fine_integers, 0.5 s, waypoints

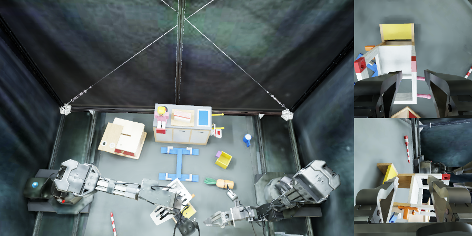R -132 -129 131, -12 97 -23, 7 24 97, 46. L -87 21 220, -1 0 -100, -62 79 1, 32. Camera -214 14 1245, 44 -1 -90, 2 -100 2
-13160,-12892,13121,324,-23559,-18568,4552,-8747,2063,22003,10208,-29649,-102,3174

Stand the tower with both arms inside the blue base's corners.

-5859,-13030,16344,-950,-23104,-21530,4630,-8953,2138,22145,10263,-29671,-66,3182
